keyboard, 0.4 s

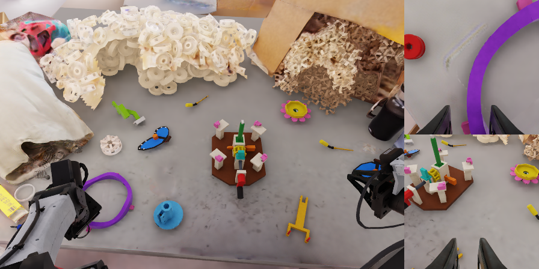R 357 556 318, -50 41 76, 84 0 55, 19. L -327 720 276, -27 95 19, 58 0 82, 34. Camera 752, 0 78 62, 100 0 0

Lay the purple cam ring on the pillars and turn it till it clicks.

R> x1 L> a2 f7 w2
